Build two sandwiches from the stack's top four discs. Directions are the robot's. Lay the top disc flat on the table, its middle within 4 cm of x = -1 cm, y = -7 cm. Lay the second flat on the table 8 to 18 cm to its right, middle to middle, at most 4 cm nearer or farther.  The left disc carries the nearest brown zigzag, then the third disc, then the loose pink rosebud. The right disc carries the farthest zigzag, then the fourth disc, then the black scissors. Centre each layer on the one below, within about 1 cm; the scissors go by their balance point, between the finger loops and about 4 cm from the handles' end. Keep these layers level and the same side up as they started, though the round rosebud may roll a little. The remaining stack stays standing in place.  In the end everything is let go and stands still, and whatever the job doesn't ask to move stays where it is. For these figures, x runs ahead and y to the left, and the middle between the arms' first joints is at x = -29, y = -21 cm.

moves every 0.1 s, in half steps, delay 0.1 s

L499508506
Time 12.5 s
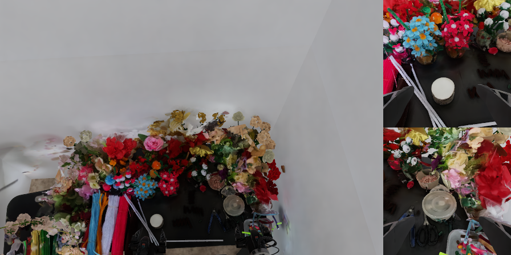C562 R555835308487558581598497518083e574752192 L454837303508559581600498491083e443754187

L501518512
L503534525492504501500
L504548531484506502500
L500560546477508503490
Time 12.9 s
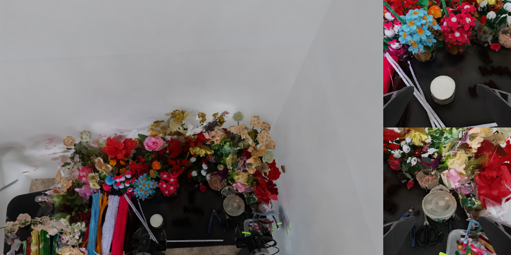C562 R555835308487558581598497518082e574752192 L454844307509564577599499489083e443759194

L502574553471510505490
L498560548469510506495
L500548536469512506500
L501530526475510503500
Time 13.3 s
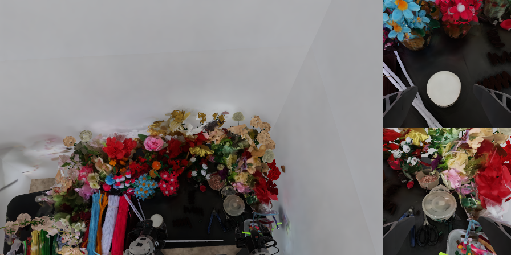C562 R555835308487558581598497518082e574752192 L454856315512578561598499483074e441767207

L500518516479508504500
L501510506490504503500
L500502504
L500502498
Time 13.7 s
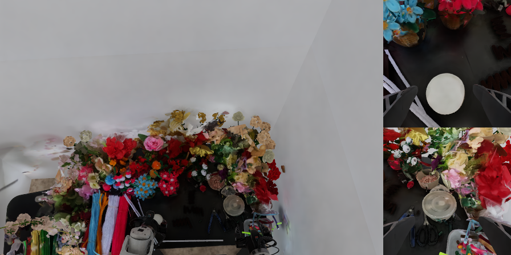C562 R555835308487558581598497518082e574752192 L454859319512585552598499478074e439770215

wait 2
L500512498
L502522500
L502526502
L502524502
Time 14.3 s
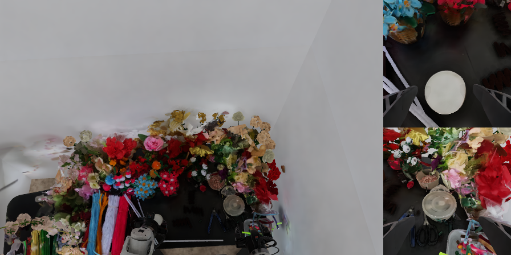C562 R555835308487558581598497518082e574752192 L454863319512585552598499478074e439770216

L500518500
L502512502
L502506502
hold
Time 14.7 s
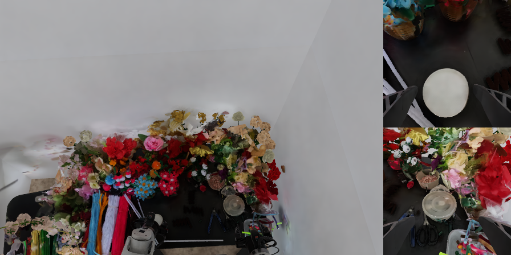C562 R555835308487558581598497518082e574752192 L454865318512585552598499478074e440771218

L502502502500500500476
L502502502500500500476
L502500502500500498488
L500500500500500500492
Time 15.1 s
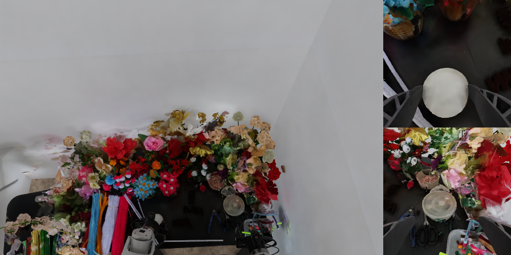C562 R555835308487558581598497518082e574752192 L454866319512585552598499478058e440771218

L498500500500500500492
L498500500500500500492
L502488496
L507478495
L529496475500502500490
L550516456500506500490
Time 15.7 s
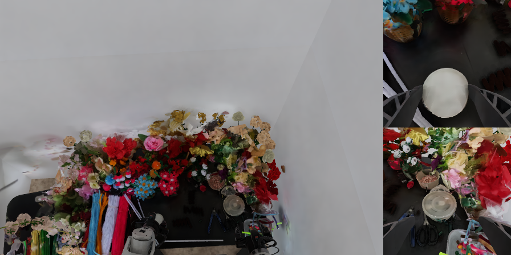C562 R555835308487558581598497518082e574752192 L456863318512585552598499478058e440770216

L561532445498510498490
L552536452498510500490
L537530462498508500490
L538530456492508497490
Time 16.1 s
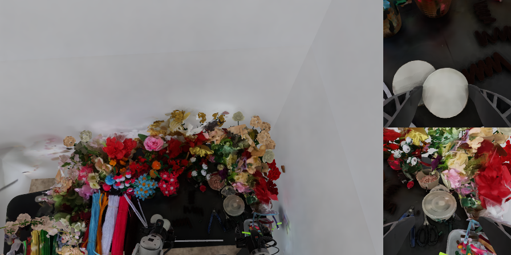C562 R555835308487558581598497518082e574752192 L464866313514583554596501473058e442770213

L525528459490506497490
L523528459490504497490
L521526460490504497490
L521526460489502495490
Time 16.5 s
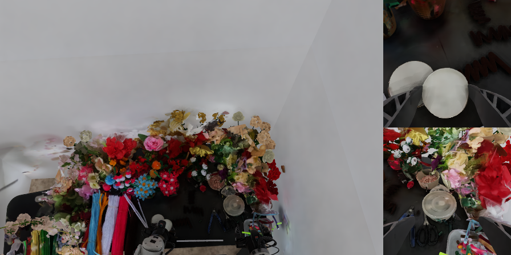C562 R555835308487558581598497518082e574752192 L465867313515582555596502471058e443770213

L521526460489502495490
L521526460489502495490
L521526460488502497490
L521526460488502497490
L521526460489502495490
L519526460489504495490
L519526460489504495490
L519526460488502497490
L519526460488502497490
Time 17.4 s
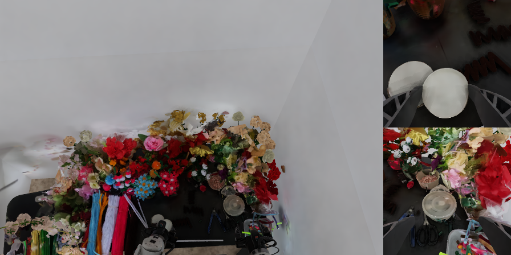C562 R555835308487558581598497518082e574752192 L465867313515582555596502471058e442770213

L500500500500500500490
hold
L496498501
L496498501
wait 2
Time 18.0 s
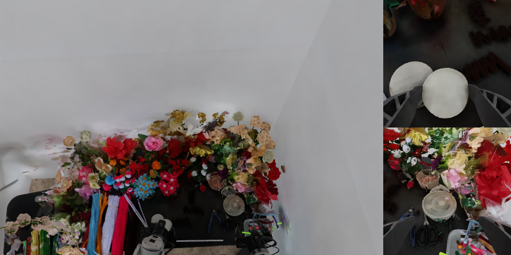C562 R555835308487558581598497518082e574752192 L465866313515582555596502471058e442770213

hold
L500492496
L503484492
L511484475
L517488464
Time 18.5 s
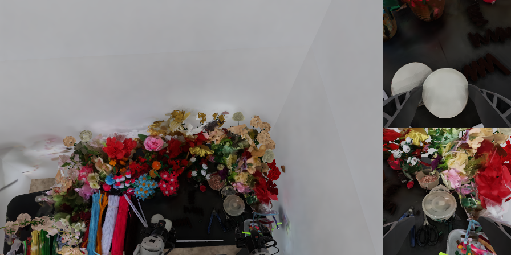C562 R555835308487558581598497518082e574752192 L466864312515582554596502471058e442769212

L516516472
L512540487
L503538492
L500524496
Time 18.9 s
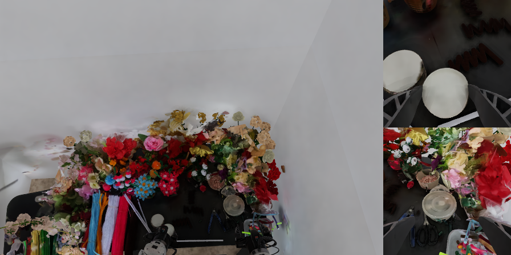C562 R555835308487558581598497518082e574752192 L468868307515582554596501471058e443769210

L502510500
hold
hold
hold
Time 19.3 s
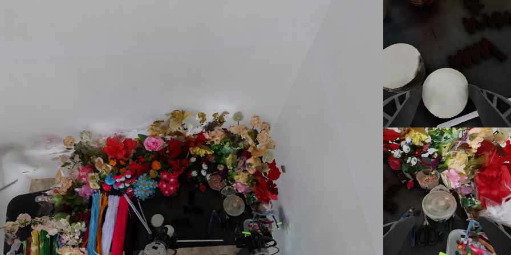C562 R555835308487558581598497518082e574752192 L468870307515583554596502471058e444769211

hold
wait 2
L500508500
L502518500
L500522498
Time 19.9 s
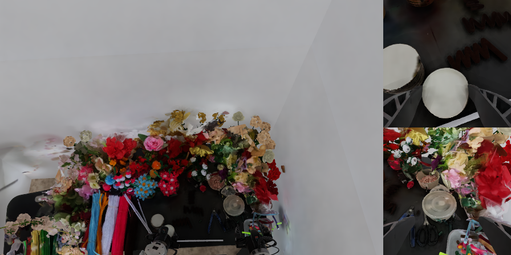C562 R555835308487558581598497518082e574752192 L468871307515582555596502471058e444769211

L500522496
L500516498
L500510498
L498504500500502500514
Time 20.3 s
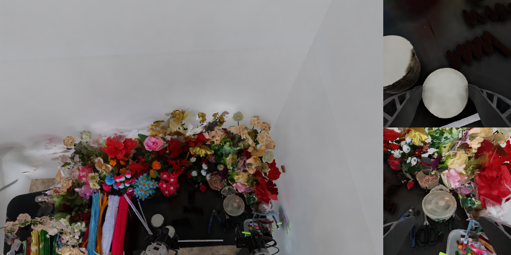C562 R555835308487558581598497518082e574752192 L468875307515582554596502471058e445770213

L500502500500502500512
L500500500500502500507
hold
hold
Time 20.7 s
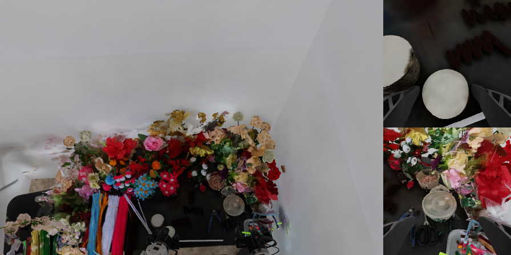C562 R555835308487558581598497518082e574752192 L468875307516582554595502470069e445770214

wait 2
L498494500
L500488500
L500478498498510502500
L498470498496520503500
L500456502495530505477
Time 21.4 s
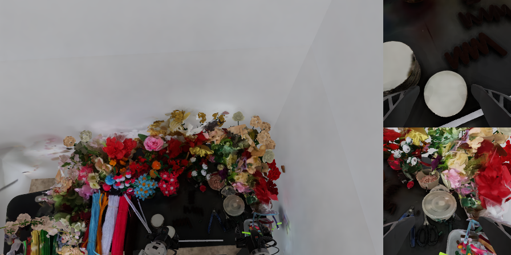C562 R555835308487558581598497518082e574752192 L468872307518583552593502465069e441770213

L506448503493536505477
L518456516493542505488
L530466532495546505500
L536488537493548505500
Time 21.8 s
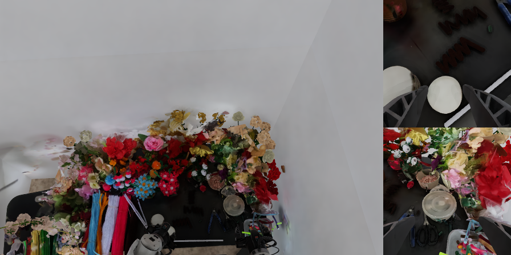C562 R555835308487558581598497518082e574752192 L470864308528587541579503439047e431768218

L538510533493550507500
L532522532493548509500
L531526530491546507500
L523522527493542507500
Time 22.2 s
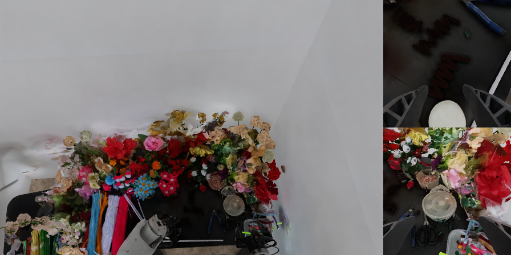C562 R555835308487558581598497518082e574752192 L480866315537591521548501412047e426769238

L517518522493540507500
L512512514493532505500
L504506513496524503500
L502504502498514502500
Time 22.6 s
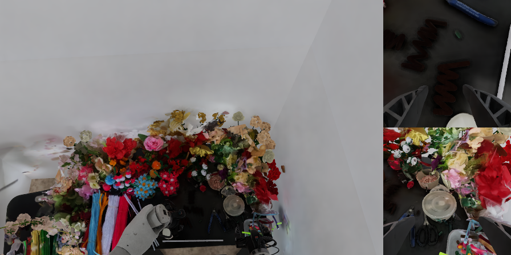C562 R555835308487558581598497518082e574752192 L482868318537592509527499404046e428768251

hold
hold
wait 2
L502514500
L504526499
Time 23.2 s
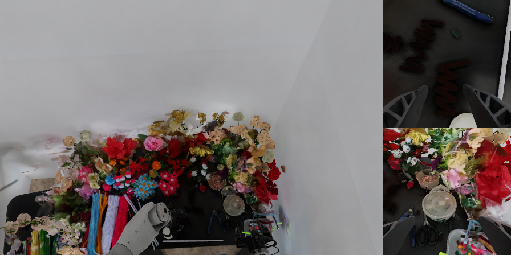C562 R555835308487558581598497518082e574752192 L483870318537593507523499403046e429768253

L504530499
L500530502500502502500
L500520502
L500512502
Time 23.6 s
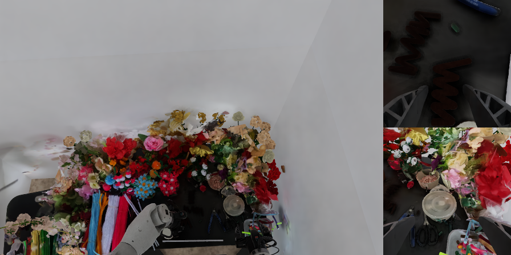C562 R555835308487558581598497518082e574752192 L483875318536593507522498403046e432769255

L500506502500500500474
L500502502500500500474
L500500502500500498486
L502500500500500498491
